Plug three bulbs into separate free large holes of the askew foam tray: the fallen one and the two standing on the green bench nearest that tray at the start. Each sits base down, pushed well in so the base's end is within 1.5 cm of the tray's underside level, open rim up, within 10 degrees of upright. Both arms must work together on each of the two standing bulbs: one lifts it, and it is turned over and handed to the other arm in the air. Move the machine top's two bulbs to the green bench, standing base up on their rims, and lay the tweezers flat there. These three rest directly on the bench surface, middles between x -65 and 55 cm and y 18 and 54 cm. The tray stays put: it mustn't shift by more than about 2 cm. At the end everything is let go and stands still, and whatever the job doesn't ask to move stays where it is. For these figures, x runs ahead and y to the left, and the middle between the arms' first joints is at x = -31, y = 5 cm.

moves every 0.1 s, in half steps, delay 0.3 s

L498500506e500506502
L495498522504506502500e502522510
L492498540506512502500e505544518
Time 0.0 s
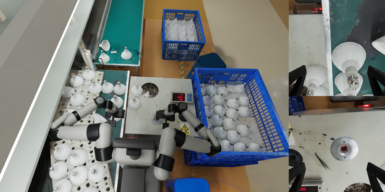C559 R543788367499600499400499509089e598730303 L452786371501600502400501505089e389709318

L487500555506514500500e509564522
L481502561506514498500e513576521
L477504559508512498500e515578517
L475508551508508498500e516574509
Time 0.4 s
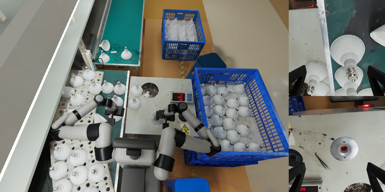C559 R543788367499600499400499509089e598730303 L450785377500600505401499511089e389714320

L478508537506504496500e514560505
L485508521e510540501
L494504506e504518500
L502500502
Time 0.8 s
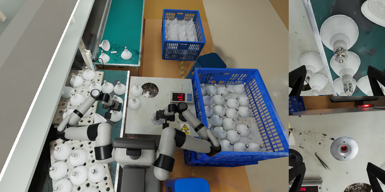C559 R543788367499600499400499509089e598730303 L444785389501599511402499519089e392727323

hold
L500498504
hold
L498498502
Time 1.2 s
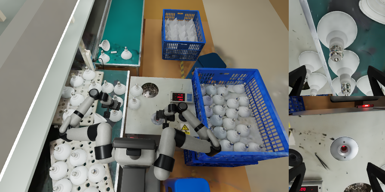C559 R543788367499600499400499509089e598730303 L443786390502599511402500519089e393732323

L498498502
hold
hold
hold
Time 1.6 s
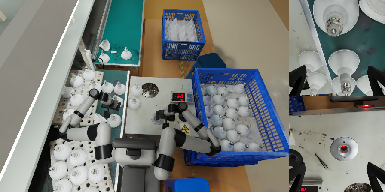C559 R543788367499600499400499509089e598730303 L443786391502599512402500519089e393732323

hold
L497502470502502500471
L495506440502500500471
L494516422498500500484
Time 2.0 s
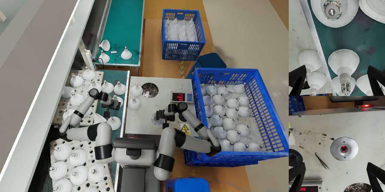C559 R543788367499600499400499509089e598730303 L443786391502599512402500519089e392732322

L490530420e467456448
L492532422e469444449
L491526442
L496550464494502502500
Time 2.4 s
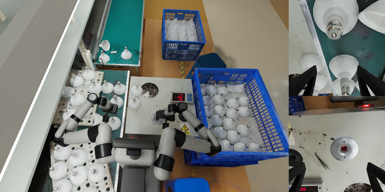C559 R543788367499600499400499509089e598730303 L442786381503599514402501519059e388730315

L503568482
L508574498
L504568510e526588493
L506542508e520562495
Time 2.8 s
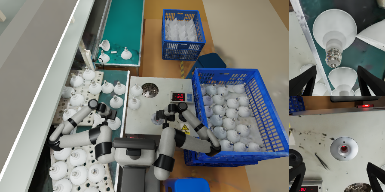C559 R543788367499600499400499509089e598730303 L441793373501599513402499519059e385726308

L506514506502498498461
L502502502500500500461
L498502500500500502474
L500502500500500502490
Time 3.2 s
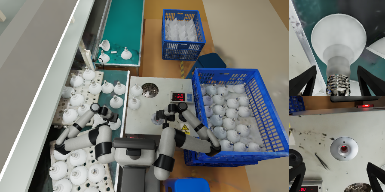C559 R543788367499600499400499509089e598730303 L442804373503599512402501519053e389739307

L500502498500500500490
L498502498500500500490
L534466500
L568430501
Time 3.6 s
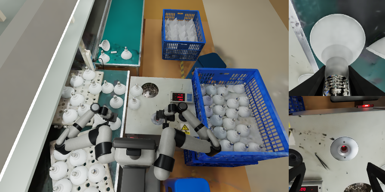C559 R543788367499600499400499509089e598730303 L442804373503599512402500519032e389739307

L556438501
L515468513
L496496506
hold
